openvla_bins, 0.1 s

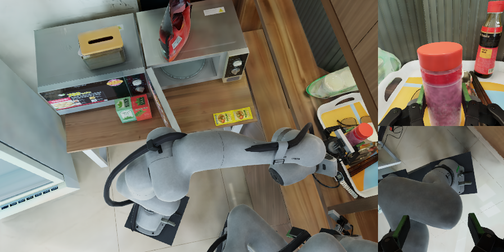R 367 387 1075, -31 18 93, 77 62 14, 86. L 581 38 1120, 89 -37 28, 44 84 -30, 50. Camera 1589, 0 -34 -94

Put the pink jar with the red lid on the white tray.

128 128 128 128 128 128 255 128 128 129 128 128 128 29
